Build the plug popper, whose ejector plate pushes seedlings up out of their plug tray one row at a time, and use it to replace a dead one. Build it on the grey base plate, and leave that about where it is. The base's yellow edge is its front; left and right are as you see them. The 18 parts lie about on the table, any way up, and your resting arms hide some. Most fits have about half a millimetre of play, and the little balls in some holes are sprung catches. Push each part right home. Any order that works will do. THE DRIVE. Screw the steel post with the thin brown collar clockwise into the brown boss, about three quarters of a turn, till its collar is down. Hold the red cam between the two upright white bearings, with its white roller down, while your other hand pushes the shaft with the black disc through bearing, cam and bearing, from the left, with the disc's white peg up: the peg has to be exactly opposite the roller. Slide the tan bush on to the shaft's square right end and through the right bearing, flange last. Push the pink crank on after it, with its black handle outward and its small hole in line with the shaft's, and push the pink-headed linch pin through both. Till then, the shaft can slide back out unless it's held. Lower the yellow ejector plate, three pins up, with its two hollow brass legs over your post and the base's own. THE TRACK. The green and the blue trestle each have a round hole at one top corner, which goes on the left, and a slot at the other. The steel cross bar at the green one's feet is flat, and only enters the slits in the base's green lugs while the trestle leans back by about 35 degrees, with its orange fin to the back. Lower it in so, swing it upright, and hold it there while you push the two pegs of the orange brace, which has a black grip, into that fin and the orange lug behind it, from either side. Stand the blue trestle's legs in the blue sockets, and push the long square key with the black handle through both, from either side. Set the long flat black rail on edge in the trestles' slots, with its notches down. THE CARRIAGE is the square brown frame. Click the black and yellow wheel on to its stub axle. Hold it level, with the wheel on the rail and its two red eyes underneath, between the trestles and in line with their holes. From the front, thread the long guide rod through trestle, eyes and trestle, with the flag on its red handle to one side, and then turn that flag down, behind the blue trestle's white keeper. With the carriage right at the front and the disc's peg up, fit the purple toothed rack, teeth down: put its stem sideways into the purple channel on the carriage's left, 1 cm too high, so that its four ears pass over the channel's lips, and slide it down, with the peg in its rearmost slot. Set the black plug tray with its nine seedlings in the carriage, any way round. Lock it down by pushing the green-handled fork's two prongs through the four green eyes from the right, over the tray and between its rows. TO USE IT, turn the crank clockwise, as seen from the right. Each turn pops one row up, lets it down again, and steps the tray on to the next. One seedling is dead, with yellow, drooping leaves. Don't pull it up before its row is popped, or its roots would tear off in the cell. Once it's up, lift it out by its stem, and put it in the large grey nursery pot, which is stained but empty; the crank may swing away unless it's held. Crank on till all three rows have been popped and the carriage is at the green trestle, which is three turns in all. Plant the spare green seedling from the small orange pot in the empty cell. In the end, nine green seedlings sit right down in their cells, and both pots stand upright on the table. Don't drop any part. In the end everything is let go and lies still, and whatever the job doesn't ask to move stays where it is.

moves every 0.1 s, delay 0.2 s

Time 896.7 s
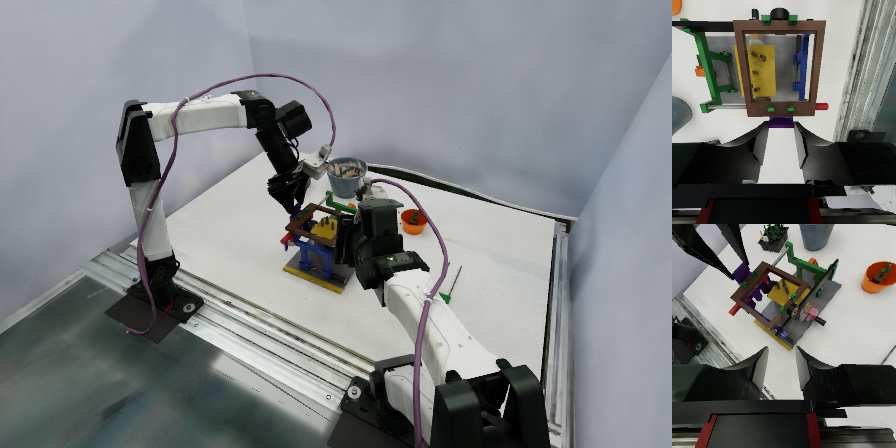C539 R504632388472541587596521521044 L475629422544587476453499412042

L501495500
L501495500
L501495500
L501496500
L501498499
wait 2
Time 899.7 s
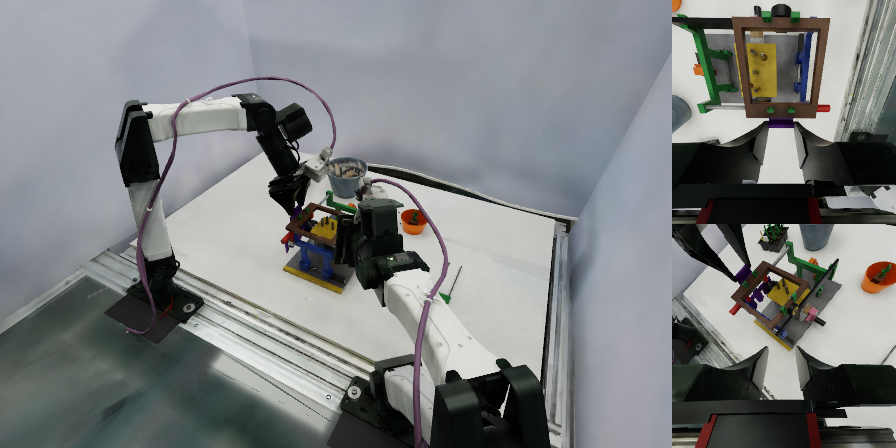C539 R504632388472541587596521521044 L475631422544587477454500411050

L500498499
L500498499
L500498499
L500498498
L500498498
L500498498
L500498499
L500498499
L500498499
L500498498
L500498498
L500498498
L500498499
L500498499
L500498499
L500498498
L495490497498501501500
L489482496497501503500
L490475502498497503500
L492473510500494503500
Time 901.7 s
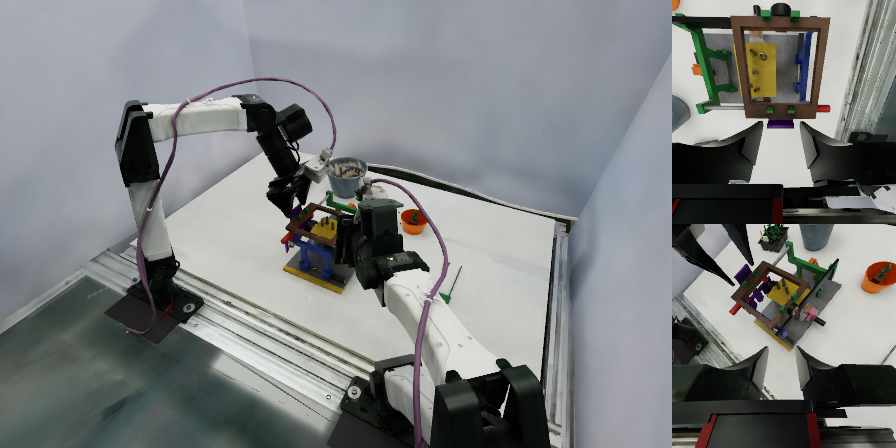C539 R504632388472541587596521521044 L475631422544587477454499411061

L495479521501487503500
L496486529502481505500
L498495539503475505500
L500500545504472504500
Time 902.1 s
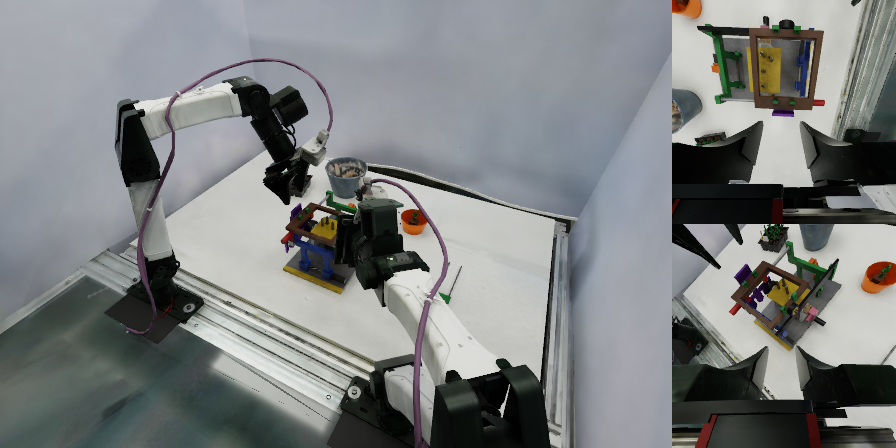C539 R504632388472541587596521521044 L475621424547586480458502409061

L499505547504470503500
L500505549505469502500
L499509549505469502500
L498513548505469502500
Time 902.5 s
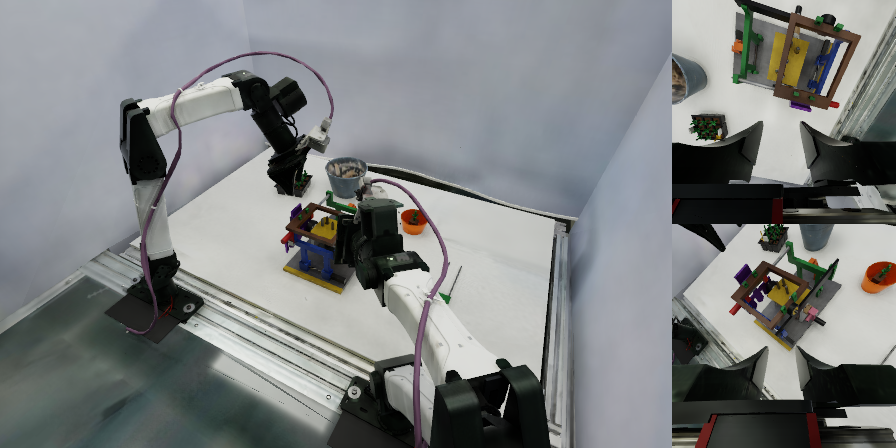C539 R504632388472541587596521521044 L474620434548587492480502402061

L497514549505469501500
L496515549506469500500
L495517549505469500500
L495518549505469499500
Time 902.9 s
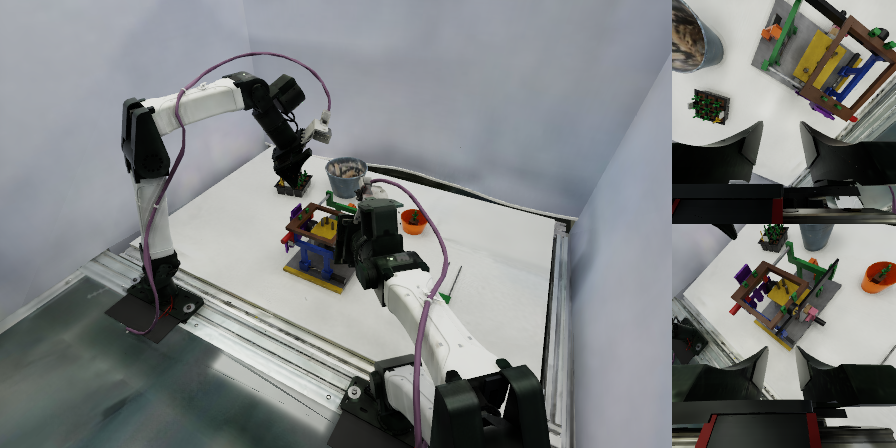C539 R504632388472541587596521521044 L474622445548587507506505400061

L494518549505469498500
L493518548506468497500
L492518548506468496473
L492517548507468496473
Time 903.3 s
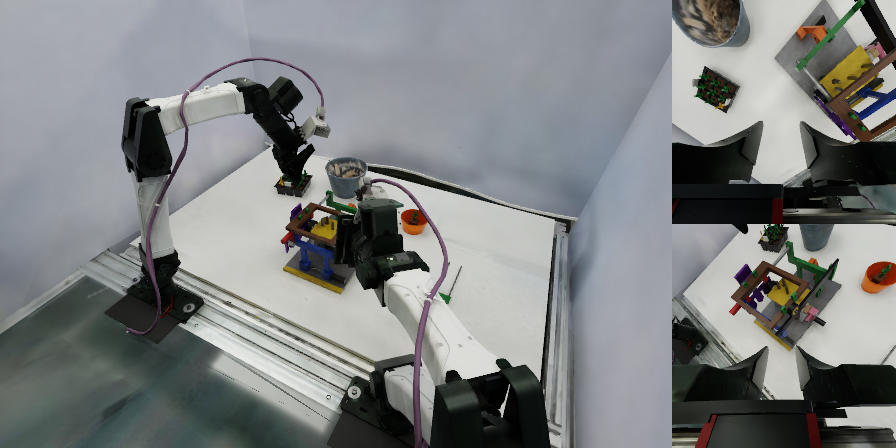C539 R504632388472541587596521521044 L472626456546586522532507405061

L491516548507469495480
L490516548507469494500
L488518547507469493500
L487518547507468493500
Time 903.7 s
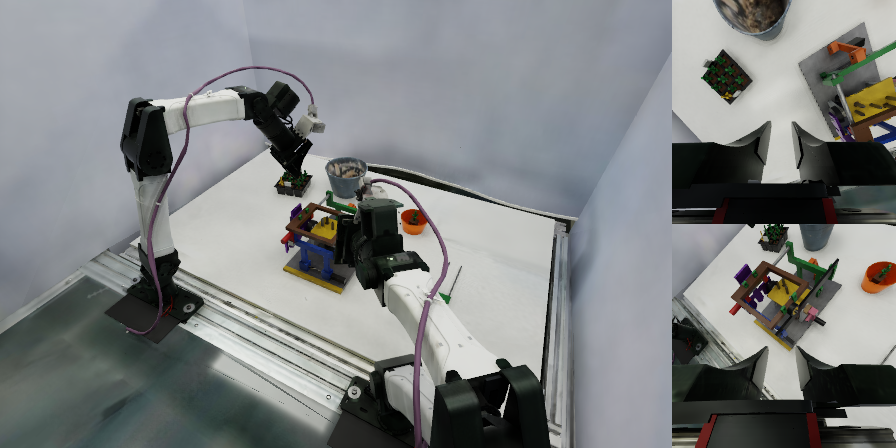C539 R504632388472541587596521521044 L470630466542583536555507417034

L486518547508468492500
L486517547508469492500
L484517546509469491500
L483517545509469491500
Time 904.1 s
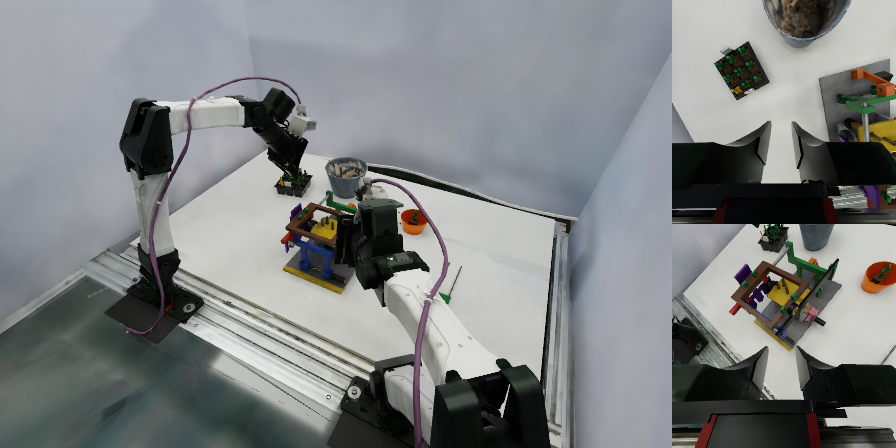C539 R504632388472541587596521521044 L467635475537580548575505434034

L481520542509471492500
L480520539508473492500
L484515532507479495500
L486515528506483497500
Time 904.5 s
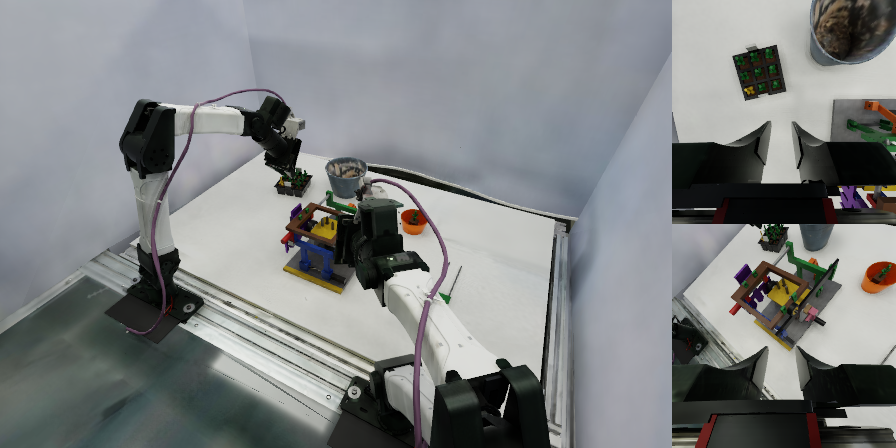C539 R504632388472541587596521521044 L463641484530575559589501454034

L489515524506487498500
L490516521505489499500
L489519518503491501500
L491516517503493502500
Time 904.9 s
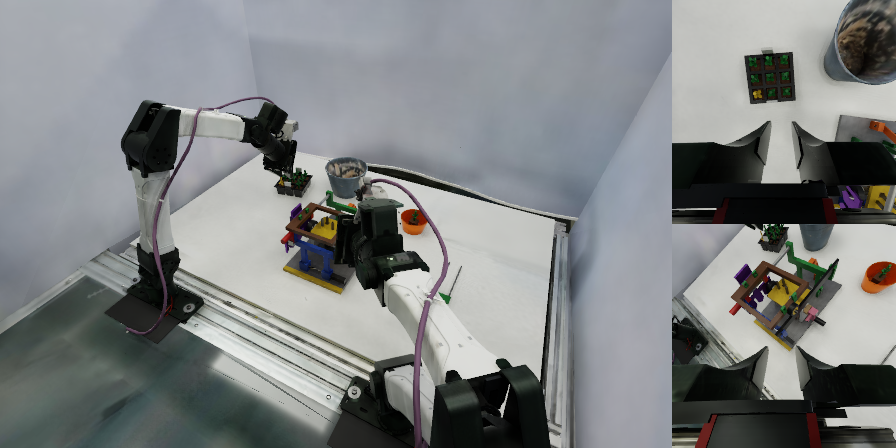C539 R504632388472541587596521521044 L460645489526572564594497465034

L492515515502494502500
L492514513502494502500
L492513512502494502500
L492507512503494502500
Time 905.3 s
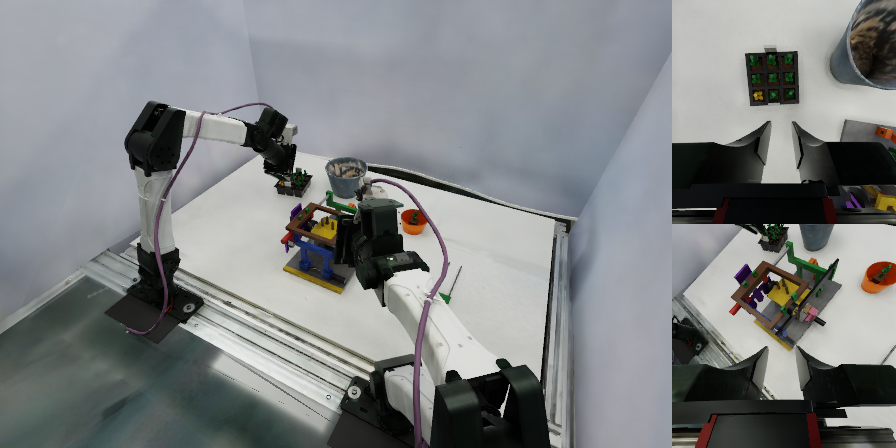C539 R504632388472541587596521521044 L460648490525573564594497467034

L492501511504494501500
L492500511504495501500
L492500511504495502500
L492501511504495502500
